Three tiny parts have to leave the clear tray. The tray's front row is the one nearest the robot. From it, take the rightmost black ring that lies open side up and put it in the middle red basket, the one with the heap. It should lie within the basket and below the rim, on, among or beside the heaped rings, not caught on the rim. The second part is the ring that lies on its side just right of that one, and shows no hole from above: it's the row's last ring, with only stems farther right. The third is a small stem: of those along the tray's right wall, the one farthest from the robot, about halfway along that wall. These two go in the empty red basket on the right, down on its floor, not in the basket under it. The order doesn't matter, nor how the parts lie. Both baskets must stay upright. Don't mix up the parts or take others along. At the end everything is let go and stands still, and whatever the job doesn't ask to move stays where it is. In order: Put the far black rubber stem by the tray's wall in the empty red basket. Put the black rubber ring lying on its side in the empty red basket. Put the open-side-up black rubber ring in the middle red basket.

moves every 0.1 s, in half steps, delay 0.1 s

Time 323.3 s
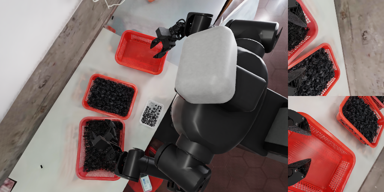C583 R512732341444581482469500595053e626669333 L431724234443558559573501569093e550677178

R496522401503460477487
R497524399504460478484
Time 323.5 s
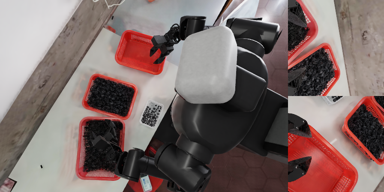C583 R512735331455586475456503590043e620669340 L431724234443558559573501569093e550677178

R497524396504458478489
R502528396504458478482
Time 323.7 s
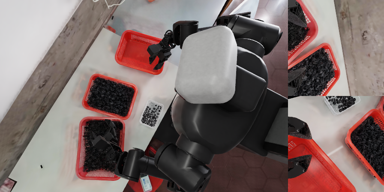C583 R513738321466589471445506583035e611670347 L431724234443558559573501569093e550677178

R503528398504458478486
R508530395506460476490
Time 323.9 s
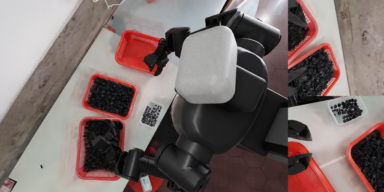C583 R514741310478592468434511574026e600671350 L431724234443558559573501569093e550677178

R508532395509460479500
R514534390509458482500
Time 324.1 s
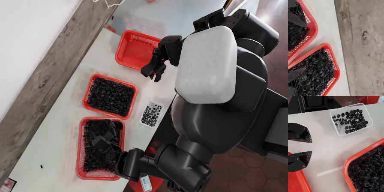C583 R515744299491594467426515565020e587673351 L431724234443558559573501569093e550677178

R520536389510458480500
R522538393510458480500
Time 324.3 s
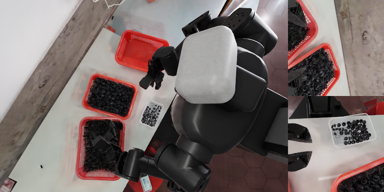C583 R517748288502595470418519554019e575674348 L431724234443558559573501569093e550677178

R518538398511460483500
R517536422513468487500
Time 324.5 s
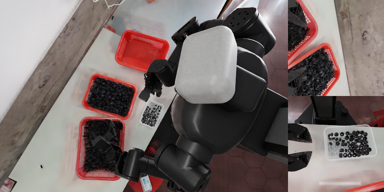C583 R519752276513596474413524543019e562675342 L431724234443558559573501569093e550677178

R515536441512472491500
R510532467508480496500e474506455
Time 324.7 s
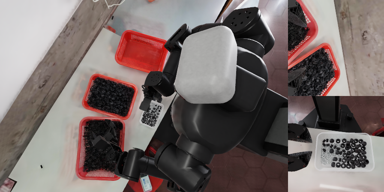C583 R521755268520596479410526534019e554675335 L431724234443558559573501569093e550677178

R507526485507488501500e493508469
R508516496504496501500
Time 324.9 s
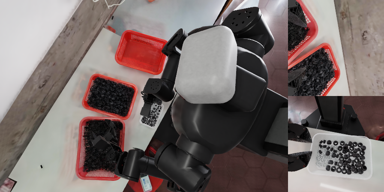C583 R521758266521596483408525529019e552675331 L431724234443558559573501569093e550677178

R505504496
hold
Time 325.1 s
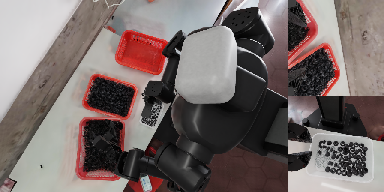C583 R522759265521596485407525528019e552676329 L431724234443558559573501569093e550677178

hold
R497512498505504504500
R491522495510508510500
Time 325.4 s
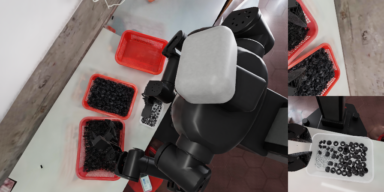C583 R521760266520597485407524529019e552676329 L431724234443558559573501569093e550677178

R496538489510508510500
R500548490508506509500
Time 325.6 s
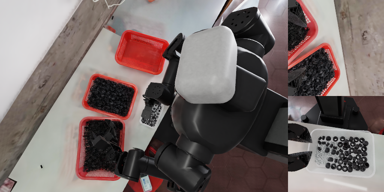C583 R520763265516598488407519532019e553677326 L431724234443558559573501569093e550677178

R506552492506504505500
R507550491
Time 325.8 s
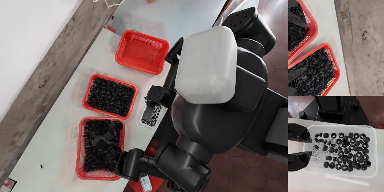C583 R520768265512599491407515534019e555679323 L431724234443558559573501569093e550677178

R506540495e528516476
R504528498e526512482
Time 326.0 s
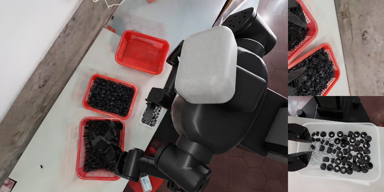C583 R520772264511599492407514535019e558681320 L431724234443558559573501569093e550677178

R508516496
R504506495
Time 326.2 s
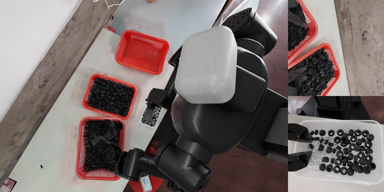C583 R520775264512599492407514535019e560682318 L431724234443558559573501569093e550677178

R500502497499502502495
R498500499499502502495
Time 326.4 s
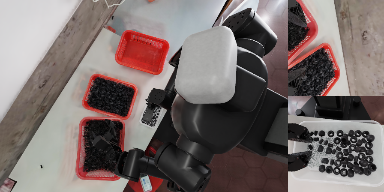C583 R521775264512599492407514535019e560682318 L431724234443558559573501569093e550677178

R500500500500500500494
R500500500500500500494
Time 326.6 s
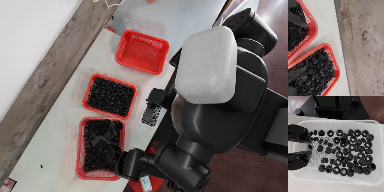C583 R521775264511599491408514536015e561682318 L431724234443558559573501569093e550677178

R500500500500500500494
R500500500500500500495
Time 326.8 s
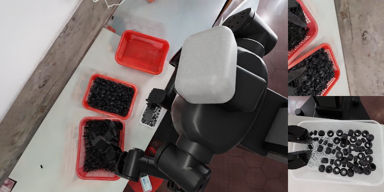C583 R521775263511599491408514536013e561682318 L431724234443558559573501569093e550677178

R500500500500500500495
R500500500500500500495
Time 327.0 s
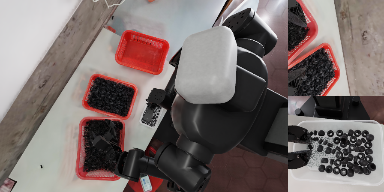C583 R521775263511599491408514536013e561682318 L431724234443558559573501569093e550677178

R500500500500500500507
hold
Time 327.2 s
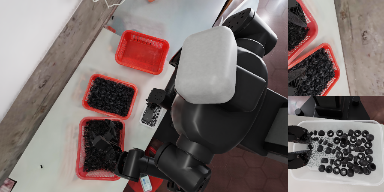C583 R521775263511599491408514536013e561682318 L431724234443558559573501569093e550677178

hold
hold
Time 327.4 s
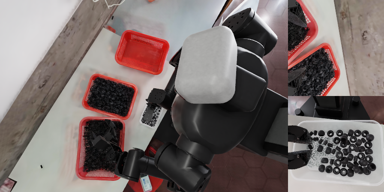C583 R521775263511599491408514536013e561682318 L431724234443558559573501569093e550677178

R496480502498500496500
R494458505498500493500
R479426517495498491500
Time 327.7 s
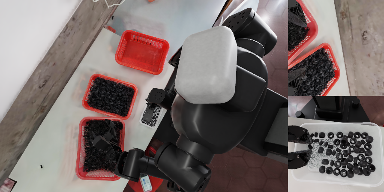C583 R521773263514599490408517536013e559681319 L431724234443558559573501569093e550677178

R478404526491496488500
R465412569491490498500
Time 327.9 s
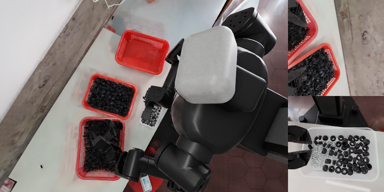C583 R520765265519597488409522534013e555679324 L431724234443558559573501569093e550677178

R463432600492484507500
R468452627493482509500e538460621
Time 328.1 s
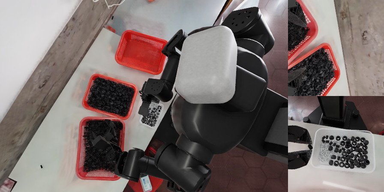C583 R517756272520597485407524529013e553674333 L431724234443558559573501569093e550677178

R465458627492480514500e559460614
R471466632493482515500
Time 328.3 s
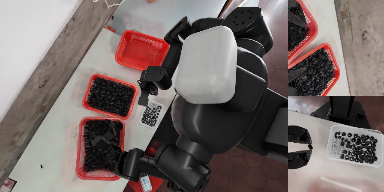C583 R514752284517597483404521520013e557670345 L431724234443558559573501569093e550677178

R471464629492482514500
R470470634496480515500
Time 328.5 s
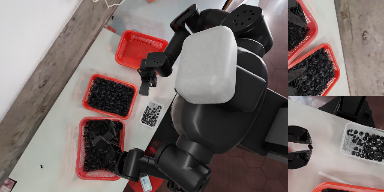C583 R512748297514597481402517512013e563665356 L431724234443558559573501569093e550677178

R470474636499480517500
R475482637504478518500
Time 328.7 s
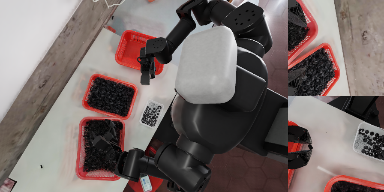C583 R509746310510598480401511503013e570659364 L431724234443558559573501569093e550677178

R477488641508478519500
R483514633508476519500
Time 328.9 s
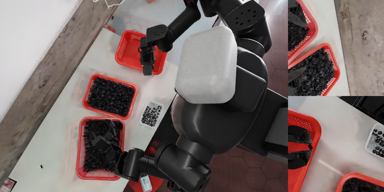C583 R506744323505598482400504494013e575653370 L431724234443558559573501569093e550677178

R484538629507474521500
R494578596506478515500
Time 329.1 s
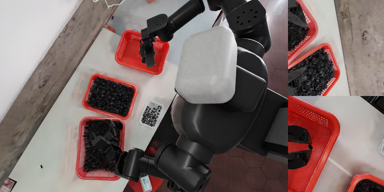C583 R504746336499599484401496483013e579649373 L431724234443558559573501569093e550677178

R499604567505482509500
R506604525500486503500e481542473
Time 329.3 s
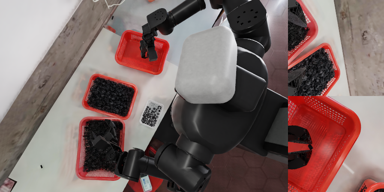C583 R502754345494599486404490475013e579648373 L431724234443558559573501569093e550677178

R510592510500492500500e480544470
R503566500
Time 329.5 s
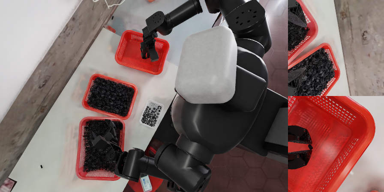C583 R503765347493599486405490470013e577652371 L431724234443558559573501569093e550677178

R503546500500498500500
R503524500500498500515
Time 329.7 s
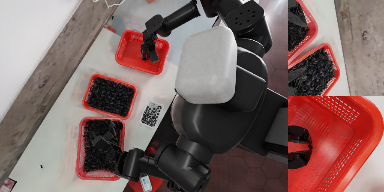C583 R503770347493599486405489470013e575655368 L431724234443558559573501569093e550677178

R506510499500500500515
R503502500500500500511
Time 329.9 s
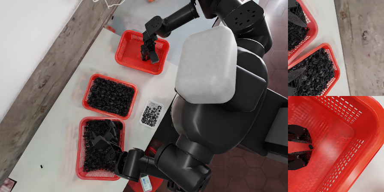C583 R503772347493599486406489469019e575656368 L431724234443558559573501569093e550677178

hold
hold
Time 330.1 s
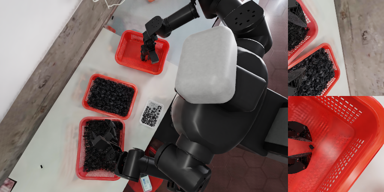C583 R503772347493599486406489469026e575656368 L431724234443558559573501569093e550677178

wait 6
R500478500500498500500
R500454500500494500500
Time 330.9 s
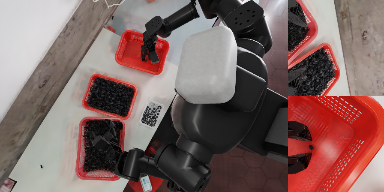C583 R504772347494599486406490469026e575655368 L431724234443558559573501569093e550677178

R492414497499488502500
R489388491497486500500
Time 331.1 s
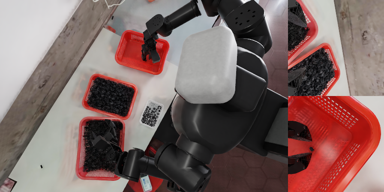C583 R505767347495599486407491466026e577653370 L431724234443558559573501569093e550677178

R494386462498480499500
R501396433497472498500
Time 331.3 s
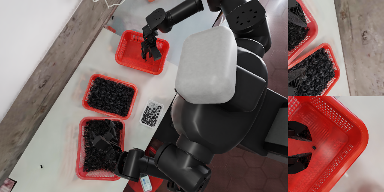C583 R506756345498599485409492460026e579649373 L431724234443558559573501569093e550677178

R511432397494468495495
R515464385495470496495
